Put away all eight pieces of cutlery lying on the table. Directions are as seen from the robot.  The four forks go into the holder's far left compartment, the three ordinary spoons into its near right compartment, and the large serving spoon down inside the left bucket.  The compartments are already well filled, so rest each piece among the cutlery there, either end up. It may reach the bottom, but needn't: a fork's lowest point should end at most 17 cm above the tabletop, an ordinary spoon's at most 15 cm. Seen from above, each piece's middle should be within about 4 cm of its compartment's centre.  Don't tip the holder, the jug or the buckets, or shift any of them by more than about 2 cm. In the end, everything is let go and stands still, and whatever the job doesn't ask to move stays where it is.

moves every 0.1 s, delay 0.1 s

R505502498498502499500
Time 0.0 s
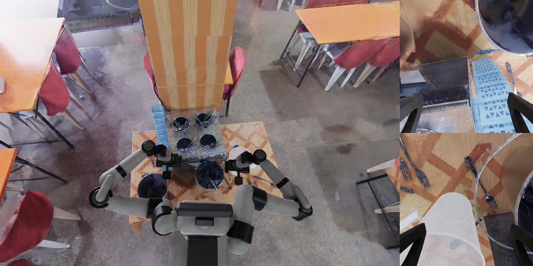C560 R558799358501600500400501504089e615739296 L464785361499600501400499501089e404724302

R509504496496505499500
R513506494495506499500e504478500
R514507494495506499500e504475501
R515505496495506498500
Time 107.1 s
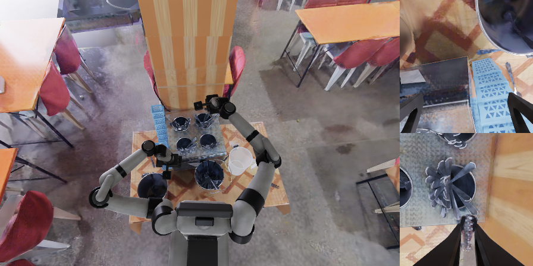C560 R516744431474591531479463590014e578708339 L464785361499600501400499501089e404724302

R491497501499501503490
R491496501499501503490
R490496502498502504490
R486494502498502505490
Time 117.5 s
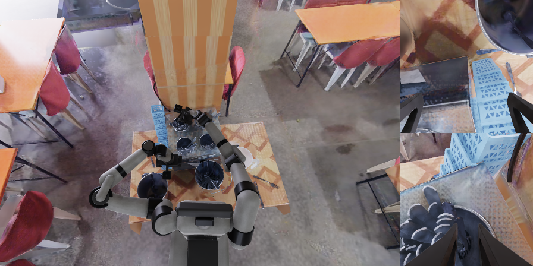C560 R471777435430569518518492598021e548738347 L464785361499600501400499501089e404724302

R503495500
R505490500501499499500
R507485499
R507484498
R506483498500499499500
R506484498
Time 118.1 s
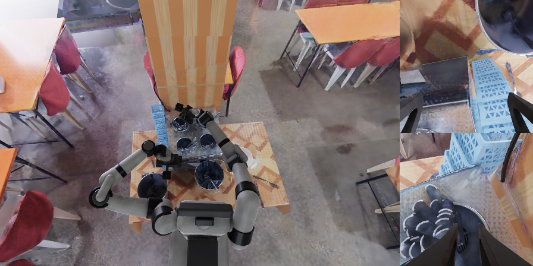C560 R474773435431569519517490598021e551737347 L464785361499600501400499501089e404724302

R505483498501499499500
R504486498
R508490497502499498500
R512492496503498496500
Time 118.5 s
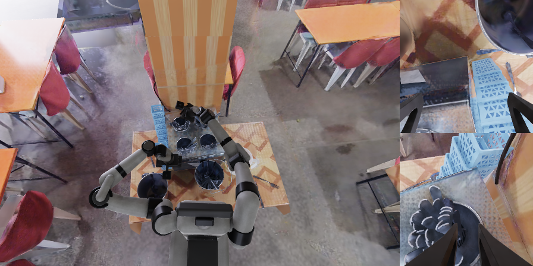C560 R476768434432570520516488598021e553735347 L464785361499600501400499501089e404724302

R515491496504498495500
R515491496504498495500
R514491496504497495500
R512493496503498496500
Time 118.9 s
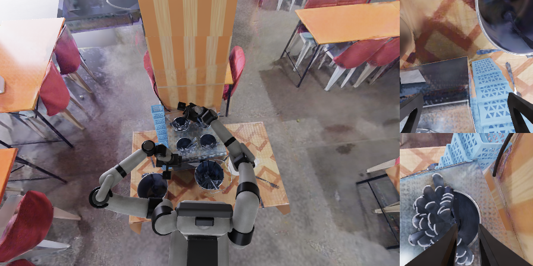C560 R481765433436573523512481597021e559734346 L464785361499600501400499501089e404724302

R513495496504498496500
R513496495505497495500
R516497496505498494500
R517496497505498494500
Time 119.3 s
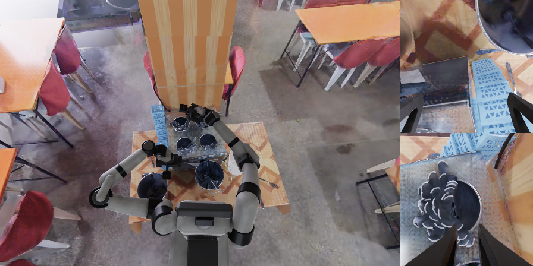C560 R485764431440576525508475596021e564733345 L464785361499600501400499501089e404724302

R515495497505498494500
R516496497506498494500
R515497496506497494500
R516498496506497494500
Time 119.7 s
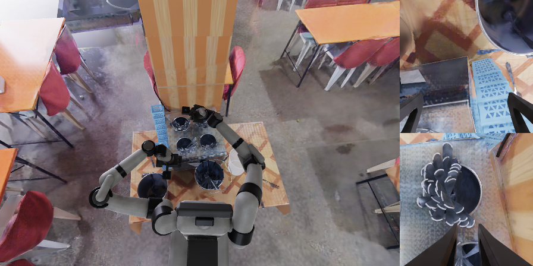C560 R491763429445579528502468595021e570731343 L464785361499600501400499501089e404724302

R517498496506498494500
R516498496506498494500
R515498496506498494500
R516499496506498494500
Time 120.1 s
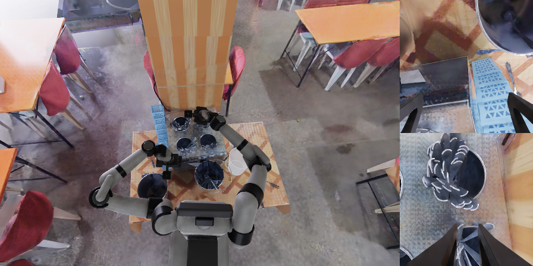C560 R496764427451581532496461592021e576730341 L464785361499600501400499501089e404724302

R516499495506498495500
R516499496505498495500
R516499496505498494500
R511499497504498496500
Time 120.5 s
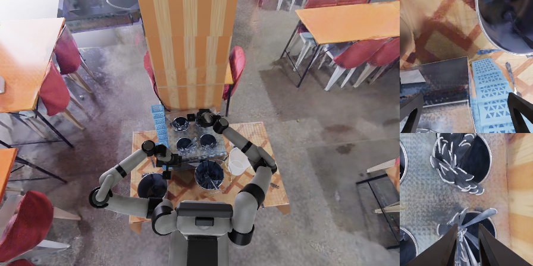C560 R502764425456582536490456589021e581728338 L464785361499600501400499501089e404724302

R510498496504498496500
R512499496505498495500
R515501494505498495500e513499492
R516500495505498495500e513499492
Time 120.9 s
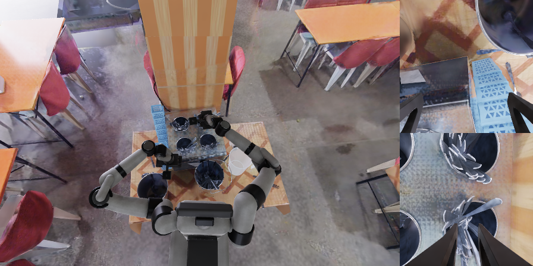C560 R506765423460583539485452586021e585727336 L464785361499600501400499501089e404724302

R515502494504498495500
R514503495504498495500
R513503494504498495500
R513502494504498496500
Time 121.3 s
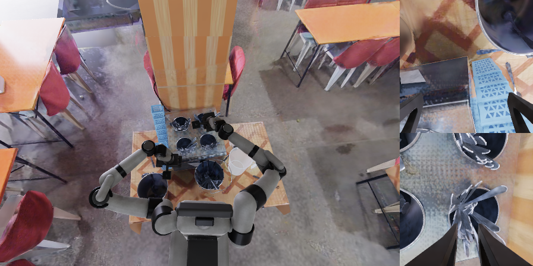C560 R512766421465583543479448583021e589726333 L464785361499600501400499501089e404724302

R514502494504498495500
R515502494504498495500
R514503493504498495500
R514500495505498495500
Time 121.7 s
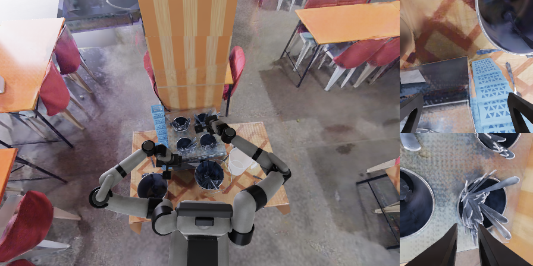C560 R517768418469583546473446580021e593724330 L464785361499600501400499501089e404724302

R510500496503499497500
R510499496503499497505
R511500495504498496505
R513502493504497495500
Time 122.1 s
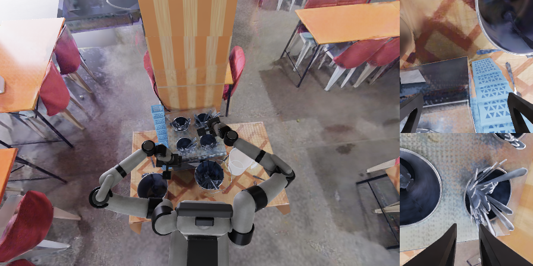C560 R521769416472583549469444576024e596722327 L464785361499600501400499501089e404724302

R515502494504498496500
R515501494504498496500
R514502493504498496500
R513503493504498495500
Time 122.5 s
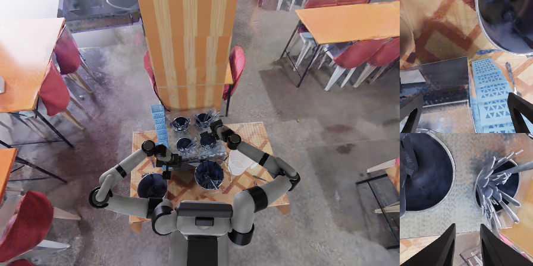C560 R526770413475582552463442573026e600720323 L464785361499600501400499501089e404724302

R513502493503498496500
R513501493503498496500
R514501494504498496500
R513502493503498496500
